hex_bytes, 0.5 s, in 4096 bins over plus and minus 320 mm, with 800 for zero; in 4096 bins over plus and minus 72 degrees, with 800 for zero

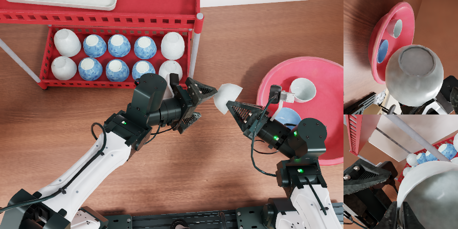R 152 650 249, -77 7 63, 42 80 43, 5. L 84 675 263, 85 41 33, 30 -90 32, 96. Camera 899, 0 95 33, 100 0 0

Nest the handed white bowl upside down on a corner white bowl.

8037FB8018018057FCFEB8017FB8017F4804800000
